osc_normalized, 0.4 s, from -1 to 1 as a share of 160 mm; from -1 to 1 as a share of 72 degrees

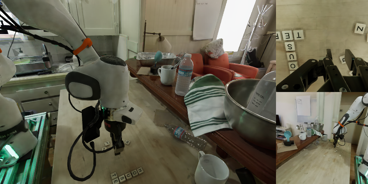R 373 -237 43, -1 1 -100, 7 100 1, 30. Camera 283 -593 477, 39 80 -46, 90 -43 3

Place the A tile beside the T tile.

[-0.322, 0.450, -0.020, 0.001, 0.004, -0.465, 0.33]
